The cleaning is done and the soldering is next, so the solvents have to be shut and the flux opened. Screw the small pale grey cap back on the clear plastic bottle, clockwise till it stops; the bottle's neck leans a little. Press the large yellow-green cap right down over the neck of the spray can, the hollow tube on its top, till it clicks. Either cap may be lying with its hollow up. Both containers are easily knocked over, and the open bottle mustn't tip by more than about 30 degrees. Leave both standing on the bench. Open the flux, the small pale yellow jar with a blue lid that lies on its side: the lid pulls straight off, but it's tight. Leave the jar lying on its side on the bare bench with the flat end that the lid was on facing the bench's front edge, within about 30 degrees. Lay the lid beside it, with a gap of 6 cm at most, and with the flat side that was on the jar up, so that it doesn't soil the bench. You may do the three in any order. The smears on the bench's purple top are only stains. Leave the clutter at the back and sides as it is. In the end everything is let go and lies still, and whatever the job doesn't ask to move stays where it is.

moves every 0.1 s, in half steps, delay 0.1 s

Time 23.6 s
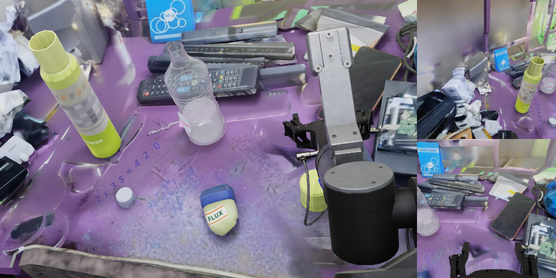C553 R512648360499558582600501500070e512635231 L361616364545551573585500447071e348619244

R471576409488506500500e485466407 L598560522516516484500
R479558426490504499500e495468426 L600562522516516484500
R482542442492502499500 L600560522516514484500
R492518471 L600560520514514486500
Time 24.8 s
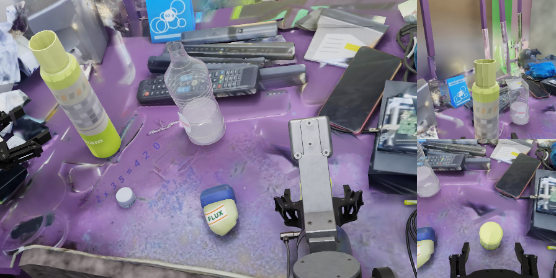C553 R507663343503564577600500496070e509629212 L406643374570517569570500429071e369632247

hold
hold
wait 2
R500518514 L514504516
R502538530 L529508530
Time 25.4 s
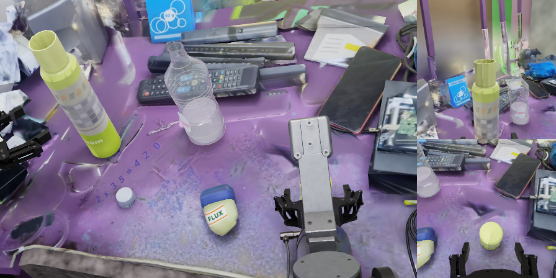C553 R507664344503564577600500495070e510629214 L407643375570517569570501429071e370632248

R503554538 L547510544
R502556542 L554512551
R501548536 L551508545
R500538528 L544506538
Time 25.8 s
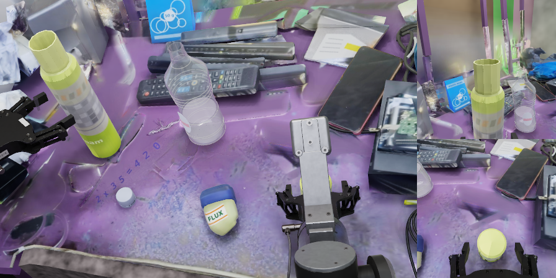C553 R507673350504564577600500495070e510632219 L414645383570517569570501429071e372634255

R500520516e511506519 L535506531
R499508504e513502508 L530506528
L516504516
L507502505
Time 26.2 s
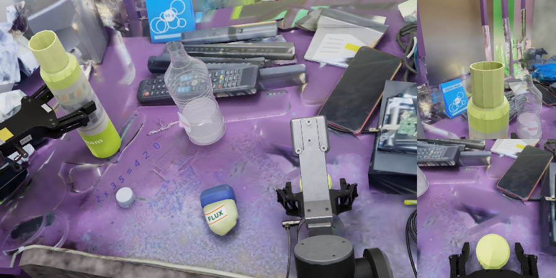C553 R507676353503564577600500495070e512633222 L421647389570517569570500429071e375635261

hold
hold
hold
R500502500498500500460 L502500500500500500460
R500500500498500500460 L500500500500500500460
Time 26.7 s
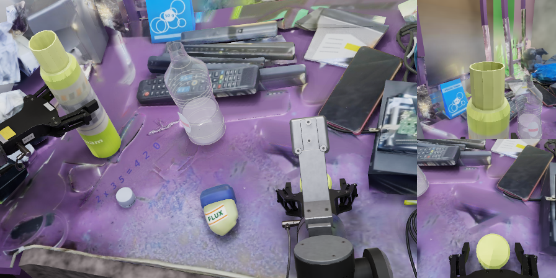C553 R507676353503564577600500496065e512633222 L421647389570517569570500429065e376635261

R500500500500500500460 L500500500500500500460
R500500500500500500460 L500500500500500500460
R500500500500500500460 L500500500500500500460
R502500500498500500460 L500500500500500500460
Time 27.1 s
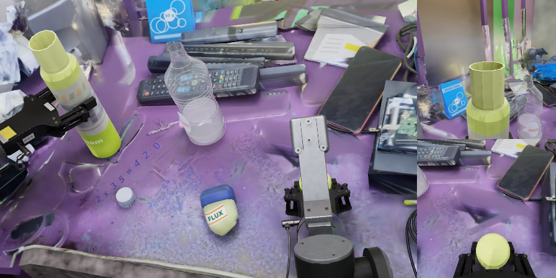C553 R507676353503564577600500496045e512633222 L421647389570517569570500429056e376635261

hold
hold
hold
hold
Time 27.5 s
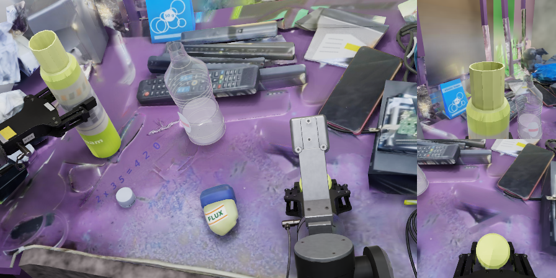C553 R507676353503565576600500496045e512633223 L421647389570517569570500429056e376635261

R496476501
R494452503500498500490
R472422514504490499490
R452410521504484499490
R423408529502476502490
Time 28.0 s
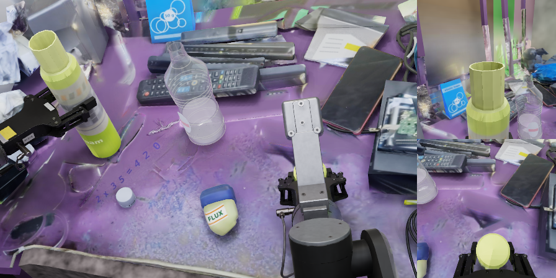C553 R504667354500565576600500500045e513634225 L421647389570517569570500429056e376635261

R408412535502472502490
R403414540504470499490
R403416540504468499490
R405414540504468499490
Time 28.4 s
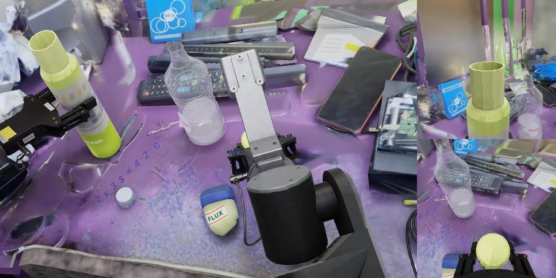C553 R484649360483566573598501522045e518636242 L421647389570517569570500429056e376635261

R407412540504468499490
R411412539503466493490e620438663
R405402544503460493490e598420674
R410392549505460493490e573406671
